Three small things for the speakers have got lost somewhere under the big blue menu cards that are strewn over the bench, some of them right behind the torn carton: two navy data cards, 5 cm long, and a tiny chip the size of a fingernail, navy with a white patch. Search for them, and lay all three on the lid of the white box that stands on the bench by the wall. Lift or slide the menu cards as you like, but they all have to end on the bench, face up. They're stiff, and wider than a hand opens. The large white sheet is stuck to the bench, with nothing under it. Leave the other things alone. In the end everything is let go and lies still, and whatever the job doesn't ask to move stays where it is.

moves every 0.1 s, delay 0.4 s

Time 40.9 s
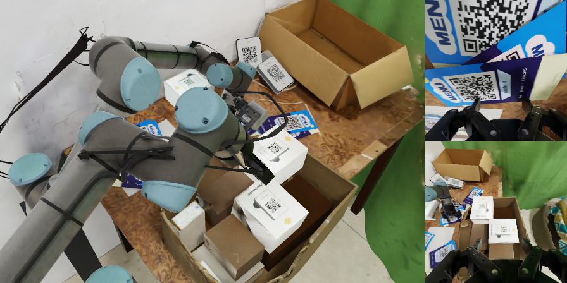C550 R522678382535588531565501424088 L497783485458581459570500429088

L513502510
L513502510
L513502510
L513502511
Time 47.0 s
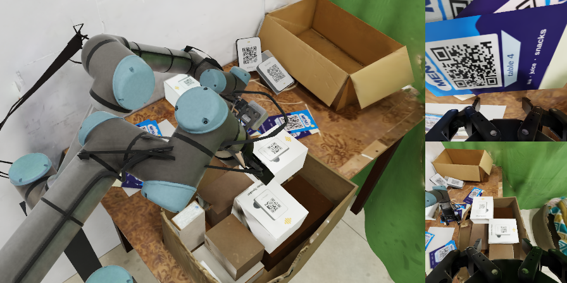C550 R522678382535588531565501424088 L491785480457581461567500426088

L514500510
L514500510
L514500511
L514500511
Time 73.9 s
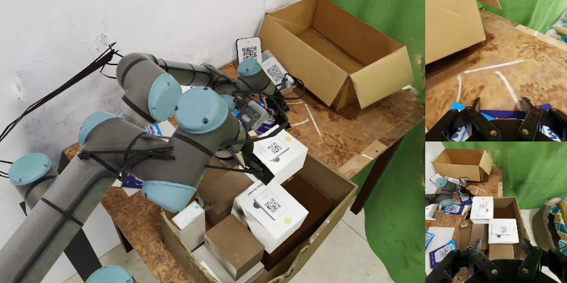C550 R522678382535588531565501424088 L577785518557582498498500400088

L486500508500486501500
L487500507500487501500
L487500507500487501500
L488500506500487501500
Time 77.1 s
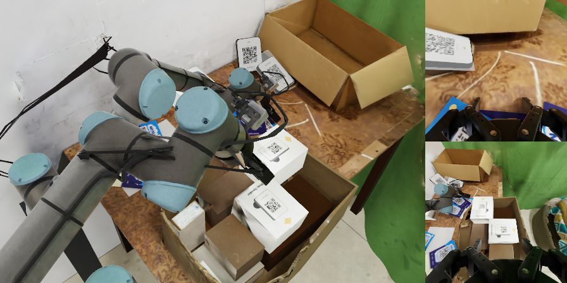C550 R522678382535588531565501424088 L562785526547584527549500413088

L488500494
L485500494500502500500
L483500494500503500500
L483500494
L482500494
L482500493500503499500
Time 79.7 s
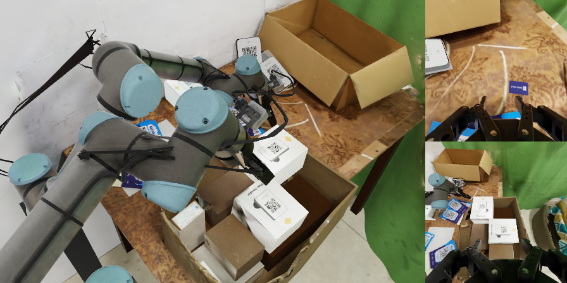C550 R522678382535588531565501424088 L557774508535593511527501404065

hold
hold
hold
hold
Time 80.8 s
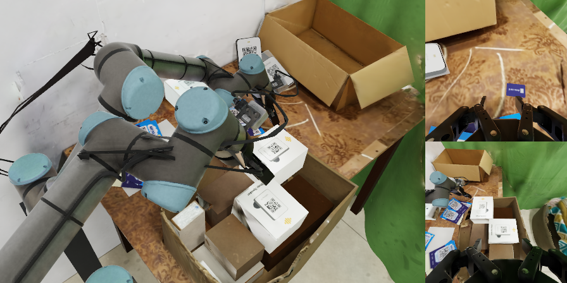C550 R522678382535588531565501424088 L562775506534594509523501403065

L506508494
L502505497
L501504498
L500503499
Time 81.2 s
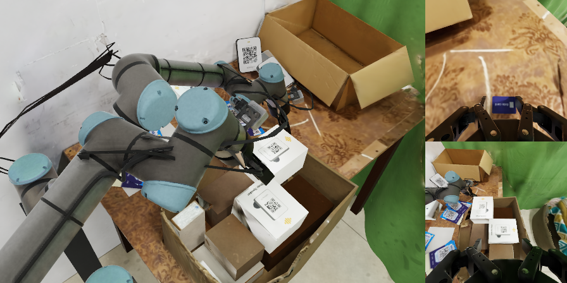C550 R522678382535588531565501424088 L571782499528596504515500401065

hold
hold
hold
hold
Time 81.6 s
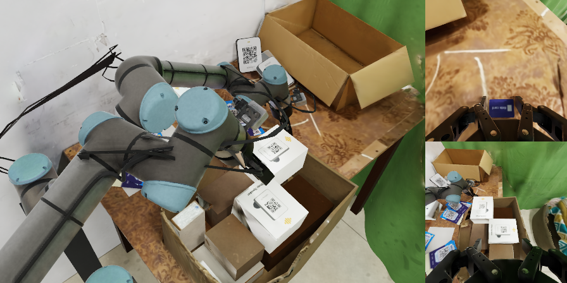C550 R522678382535588531565501424088 L572783499527596504514500401065

hold
L500499500500500499460
L500499500500500499460
L500499500500500499460
hold
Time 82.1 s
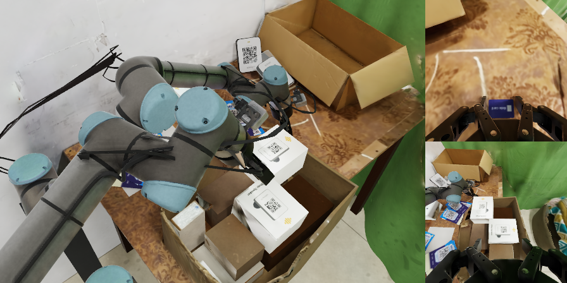C550 R522678382535588531565501424088 L572784499527596504514500401065

L500500500500500500460
L500500500500500500460
L500500500500500500460
hold
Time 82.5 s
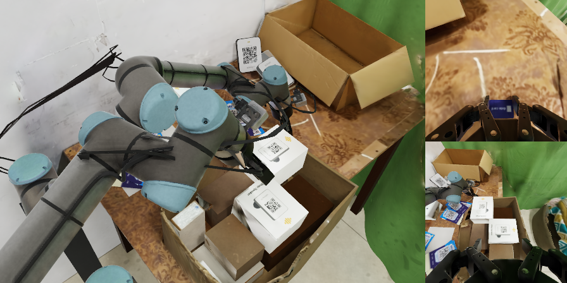C550 R522678382535588531565501424088 L572783498528596504514500401052

L499494500
L497489501
L483477510503492501490
L469465520506484502490
L457457530509477502490
L449452536511473502490
L445450539513470502490
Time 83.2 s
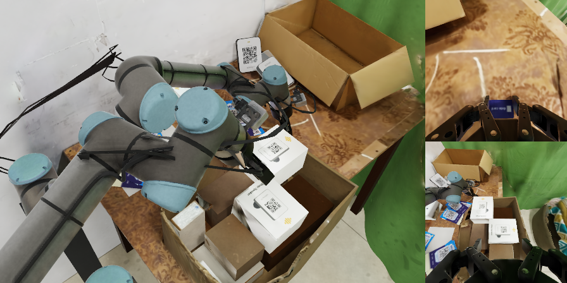C550 R522678382535588531565501424088 L572782498527596504514500401052

L443449540513469502490
L442448540513469502490
L441448540513469502490
L441448540513469502490
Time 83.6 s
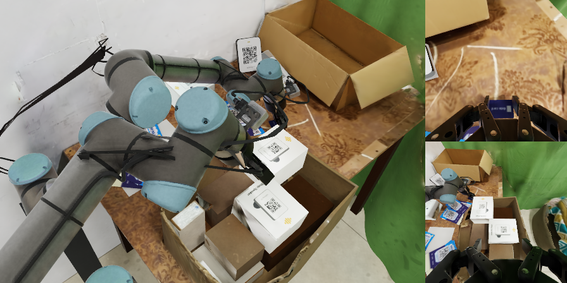C550 R522678382535588531565501424088 L561772506523596516532508406052

L440448540513468503490
L440448540513468503490
L440448540513468503490
L454460530510476502490
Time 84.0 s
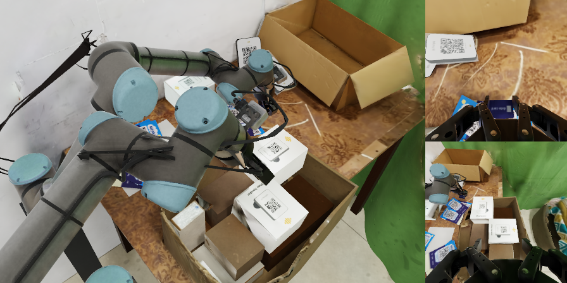C550 R522678382535588531565501424088 L546759516514593533558519421052

L468472521507484501490
L482483512504491501490
L491491506503496500490
L496495503
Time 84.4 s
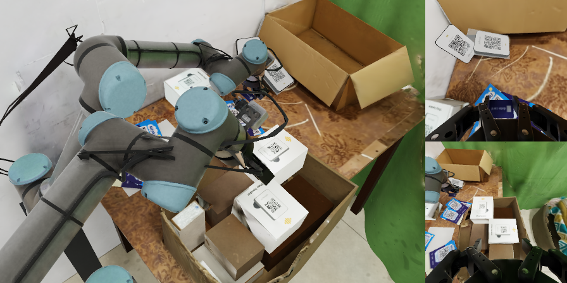C550 R522678382535588531565501424088 L533748526502590544575528440052

L498496501
L499497501
L500498500
hold
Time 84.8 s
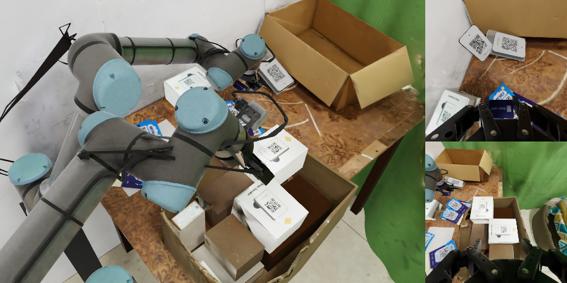C550 R522678382535588531565501424088 L529745528499588547578530445052

hold
hold
hold
L478508520500497500490
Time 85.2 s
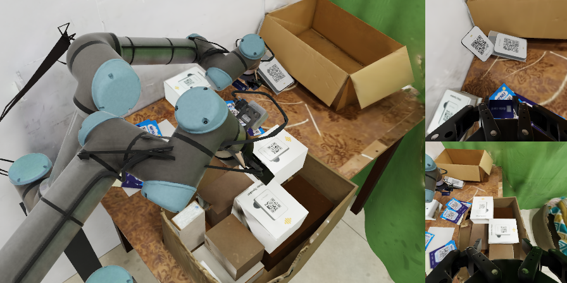C550 R522678382535588531565501424088 L529744528499588548578530445052

L425523560503491501490
L370536592505485501490
L380532583505486501490
L406524561504489501490
L416519546504491501490
L444512529503494501490
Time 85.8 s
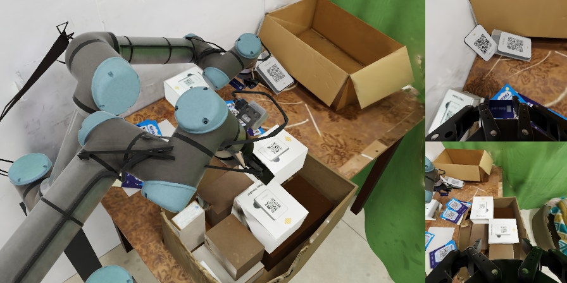C550 R522678382535588531565501424088 L520748536497587549580531449052

L461508519502496501490
L477505511
L488503505
L494501503
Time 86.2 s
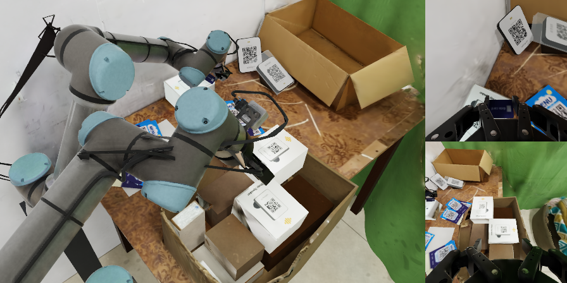C550 R522678382535588531565501424088 L495754552492586551584533458052

L497500501
hold
hold
hold
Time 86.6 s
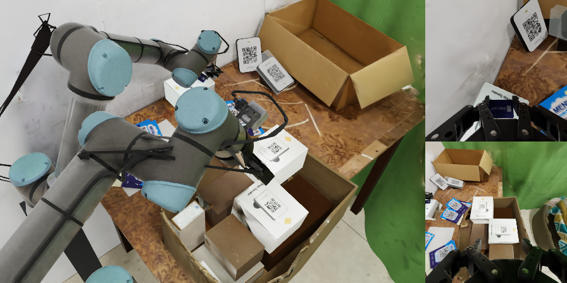C550 R522678382535588531565501424088 L490755554490585552585534460052

hold
L501500500500500500515
L501500500500500500515
L501500500500500500515
L501500500500500500515
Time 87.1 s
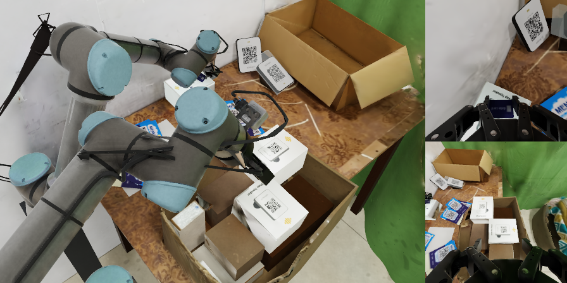C550 R522678382535588531565501424088 L489755554490585552585534460052

L501501500500500500511
L500501499
hold
hold
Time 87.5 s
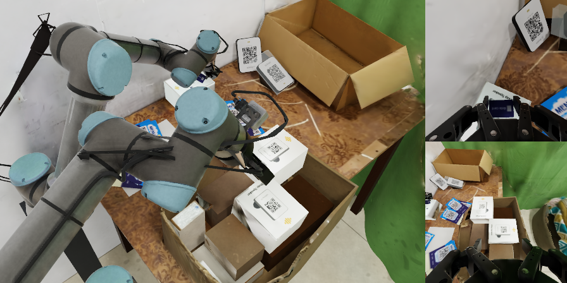C550 R522678382535588531565501424088 L489755554490585552585534460068

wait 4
L500494501
L500487501
L495476489496500501520
L489465478492499501520
L484458467488499502520
L480454460486499503520
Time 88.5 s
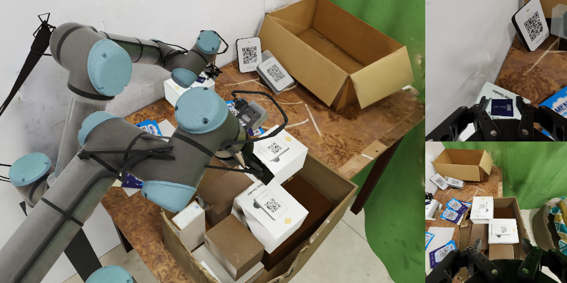C550 R522678382535588531565501424088 L489755554490585552585534460067

L484463467489499502500
L488474477492499501500
L493484486496500501500
L496491493
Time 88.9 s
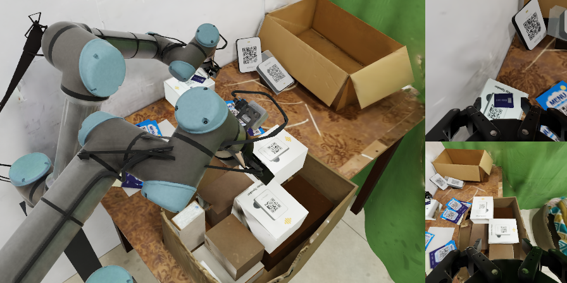C550 R522678382535588531565501424088 L487747548489588546585533458087

L498494497
L499496499
L500497500
hold
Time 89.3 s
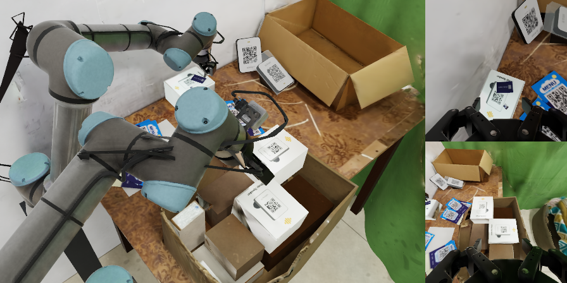C550 R522678382535588531565501424088 L484742543487591540584531456087

hold
hold
hold
hold
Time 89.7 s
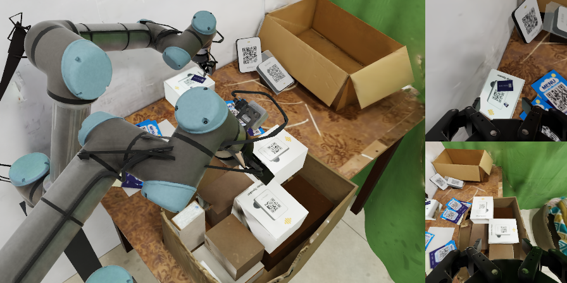C550 R522678382535588531565501424088 L484741542487591540584531456087

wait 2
L497506493498500500500
L489519474493500501500
L476538444485501503500
L459557408476502506500
L463550418479502505500
L448561389473501507500
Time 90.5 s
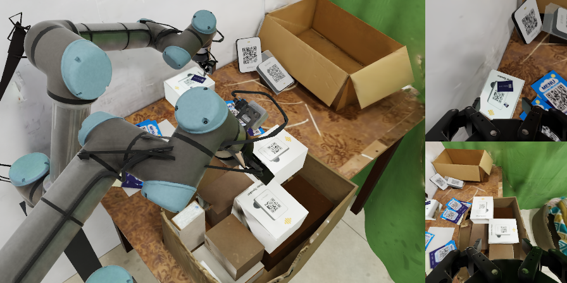C550 R522678382535588531565501424088 L484741542487591539584531456087

L460545413479501505500
L444555382472500506500
L456541407478500505500
L439549373471499507500
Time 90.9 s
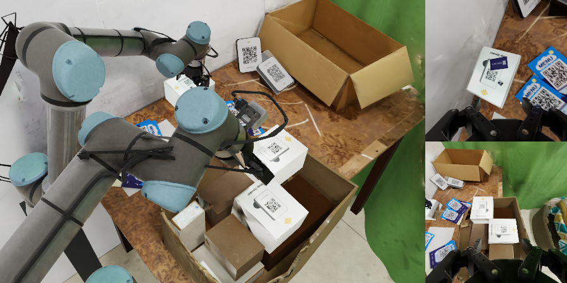C550 R522678382535588531565501424088 L474755520483596521582525449087

L452536401478499505500
L436541369471498507500
L450530398478498505500
L436532372472497507500
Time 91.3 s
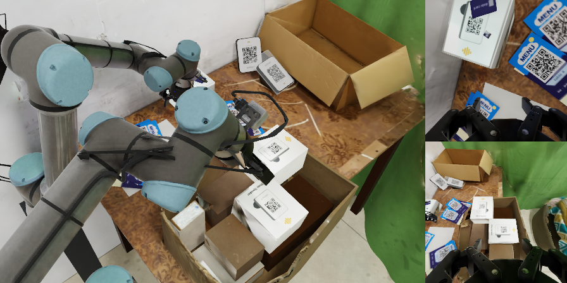C550 R522678382535588531565501424088 L462766495479598501581518444087

L451523401479498506500
L441523382475496507500
L455516410481497505500
L449514399479496506500
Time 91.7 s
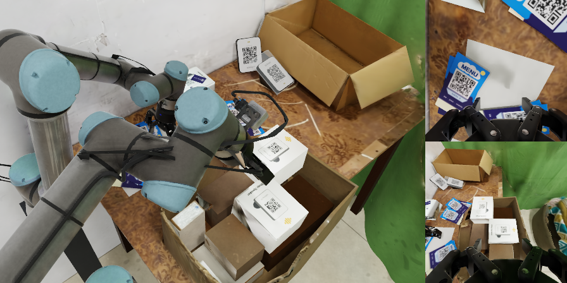C550 R522678382535588531565501424088 L449775468474595480581510443087

L450511401479496506500
L456508414482496505500
L468505437487497504500
L480503460492498502500
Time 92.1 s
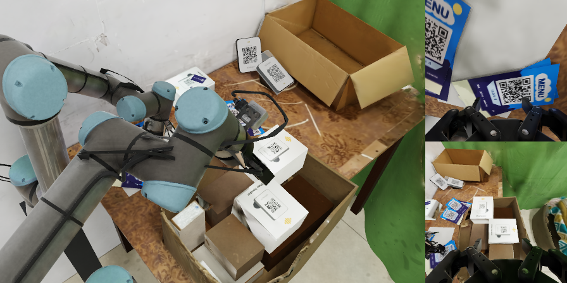C550 R522678382535588531565501424088 L438779446471589465582505443087

L489501478496499501500
L494501489
L497500494
L498500497
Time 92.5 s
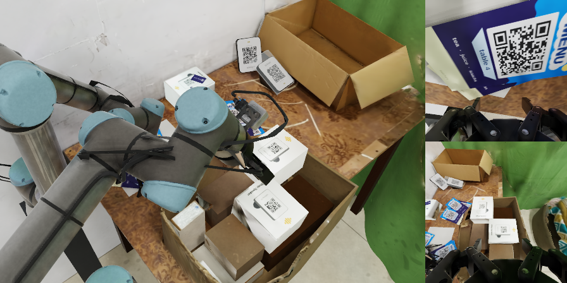C550 R522678382535588531565501424088 L428781428469582452584500446087

L499500498
hold
hold
hold
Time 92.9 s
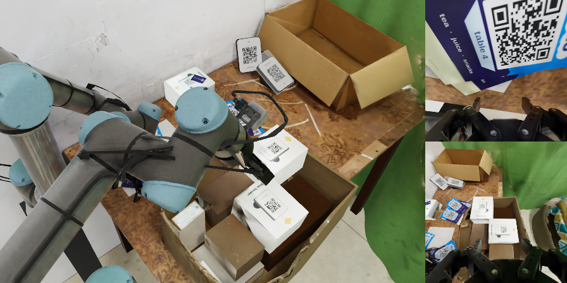C550 R522678382535588531565501424088 L427781425469581451584500446087

hold
L500501501
L499501500
L498502500
L498502499
L497503499
L497503499
L497503499
L497503498
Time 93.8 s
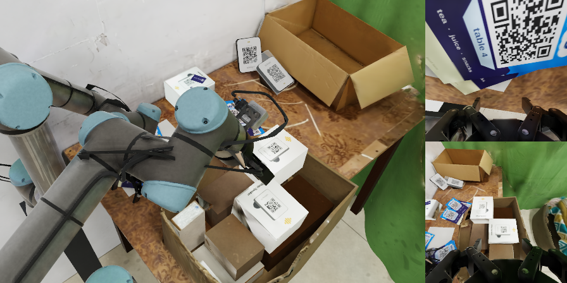C550 R522678382535588531565501424088 L427782424469581451584500446087

L497503498
L497503498
L498503498
L498503499
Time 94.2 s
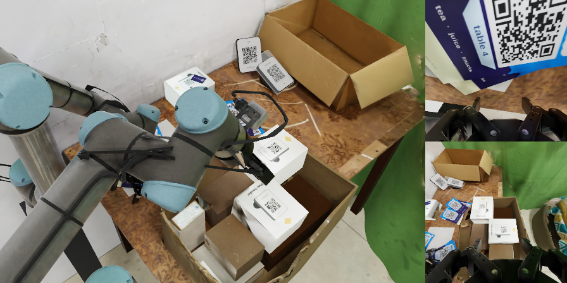C550 R522678382535588531565501424088 L426782424469581451584500446087

L498503499
L497503499
L498502499
L498502499
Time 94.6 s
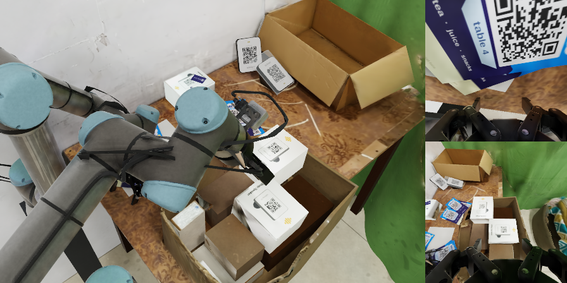C550 R522678382535588531565501424088 L426783424469581451584500446087

L499502500
L499502500
hold
hold
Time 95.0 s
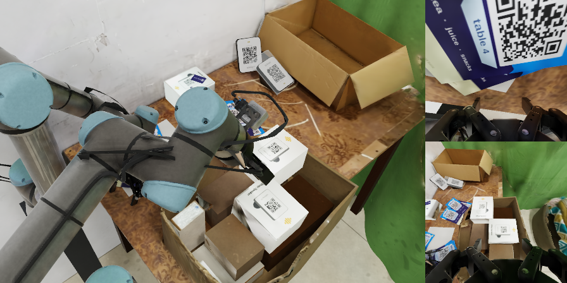C550 R522678382535588531565501424088 L425783423469581451584500446087

L500502500
hold
hold
hold
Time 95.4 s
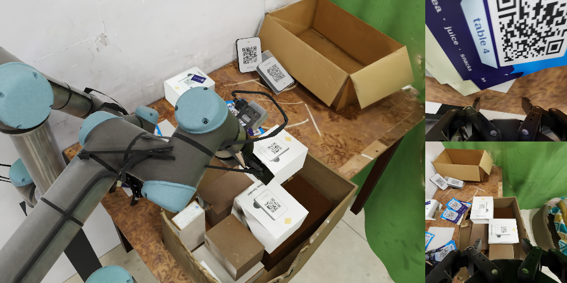C550 R522678382535588531565501424088 L425784423469581451584500446087

L500501500
hold
L500501500
hold
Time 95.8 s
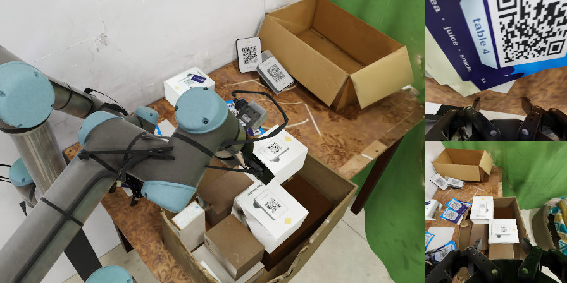C550 R522678382535588531565501424088 L425784423469581451584500446088

L500501500
L500502500
hold
hold
L500500500
hold
L500499500
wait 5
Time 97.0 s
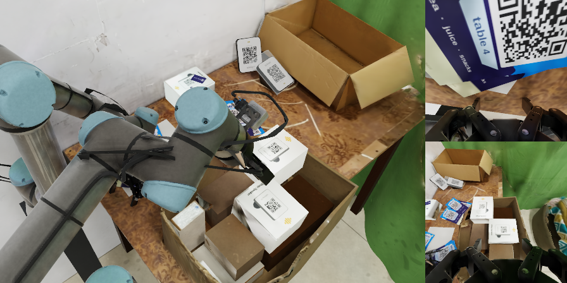C550 R522678382535588531565501424088 L425784424469581451584500446088

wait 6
L503500504
L506500509
L508500513
L510500516
L510500518
L511500518
L511500519499501501500
L511500519
L511500519
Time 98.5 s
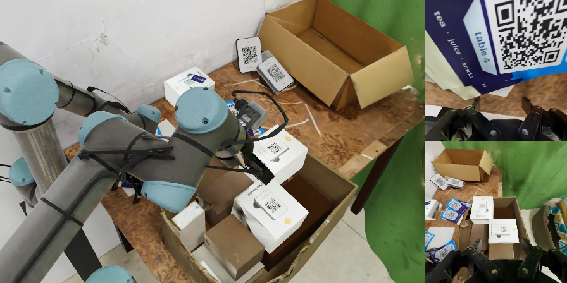C550 R522678382535588531565501424088 L427784427469581451584500446088

L511500518
L511500518500502500500
L512500518
L512500518500503500500
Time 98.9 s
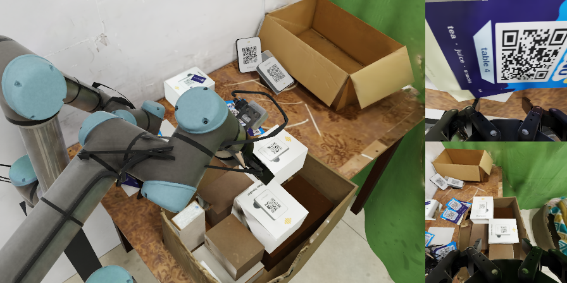C550 R522678382535588531565501424088 L430784432468581451584500445088

L512500518500503500500
L512500518500504500500
L511501518500505500500
L511501519500506500500
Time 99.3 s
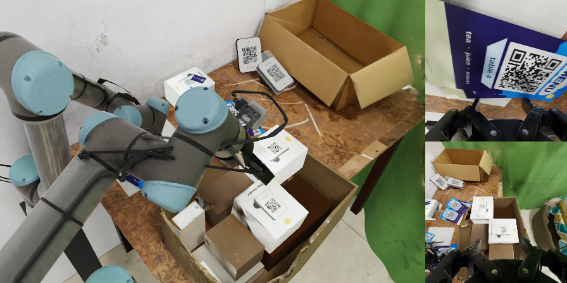C550 R522678382535588531565501424088 L433784436468581451583500444088

L511501519500506500500
L512500518500506500500
L512500518500506501500
L513500517500506501500
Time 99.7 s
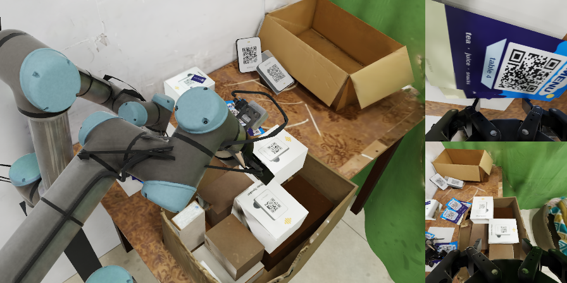C550 R522678382535588531565501424088 L436784440466581452581500442088

L513500517500506501500
L513500517500506500500
L513501517500506500500
L513501517500506500500
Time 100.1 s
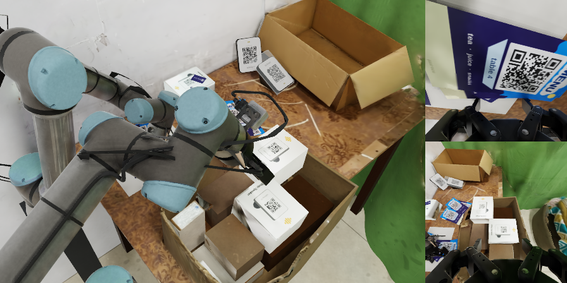C550 R522678382535588531565501424088 L439784444464581454578500438088

L514501517500506500500
L514501517499506500500
L514500517499506500500
L514500516499505500500
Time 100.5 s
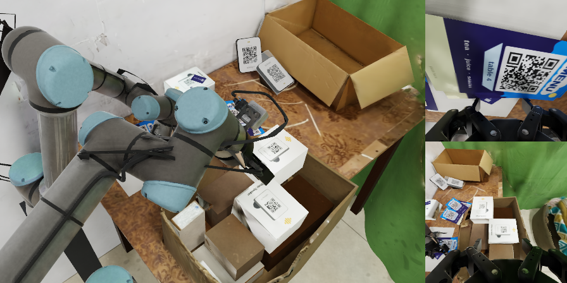C550 R522678382535588531565501424088 L442784449461581456575500434088

L514500516500505500500
L515500516500504501500
L515500515500504501500
L515501515500504501500
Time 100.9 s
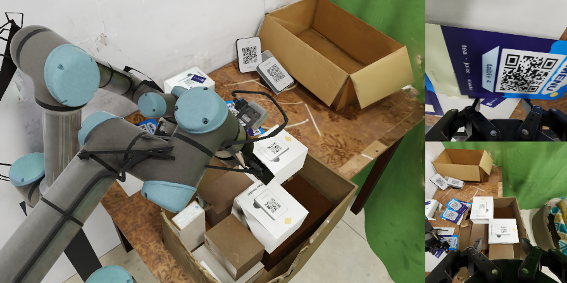C550 R522678382535588531565501424088 L446784453459581458572499430088

L515501515500503500500
L515501515500503500500
L515501515
L516500515500503500500
